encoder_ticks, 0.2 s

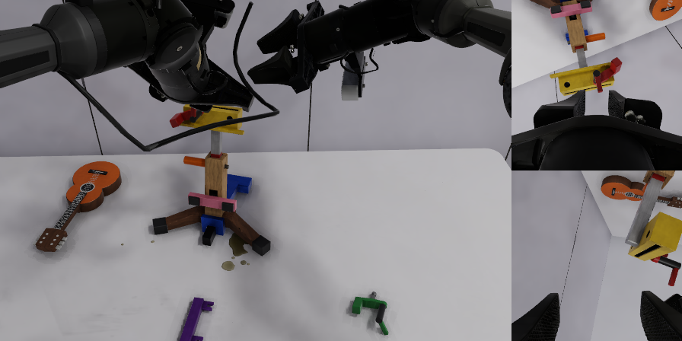R joints 8 114 -100 63 57 79, 487 -67 276, 34 81 -47, -94 27 -21, 57. L joints -45 106 -95 32 50 -30, 422 26 262, 66 -9 -75, 37 91 21, 25. Camera -181 -3 618, 78 -6 -62, -8 -100 0
2141,3345,911,2765,2699,2947,57,1541,3256,968,2410,2613,1703,25

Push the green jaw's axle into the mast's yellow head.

2120,3299,1025,2689,2682,3007,57,1534,3244,976,2407,2627,1704,25
